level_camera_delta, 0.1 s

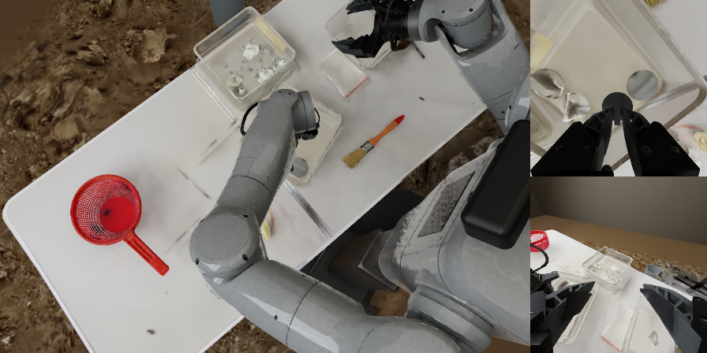R 171 821 524, -74 59 32, 36 -5 93, 79. L 35 1022 305, -2 100 0, 23 1 -97, 10. Camera 1060, 0 97 23, 100 0 0

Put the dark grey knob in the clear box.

L500501500500500501515
